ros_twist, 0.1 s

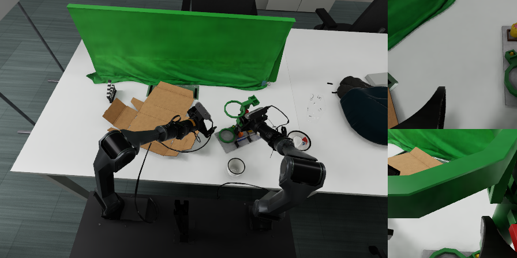R 405 -225 154, 78 50 -38, 54 -84 -1, 24. L 390 -64 122, 63 -56 -54, -74 -64 -20, 99. Camera -167 -20 934, 52 2 -85, 7 -100 2

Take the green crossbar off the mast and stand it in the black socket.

right_twist: {linear: {x: 0.000, y: 0.000, z: 0.000}, angular: {x: 0.00, y: 0.00, z: 0.00}}
right_gripper: {position: 0.000}
left_twist: {linear: {x: -0.055, y: 0.000, z: 0.086}, angular: {x: -0.31, y: -0.14, z: -0.21}}
left_gripper: {position: 0.100}
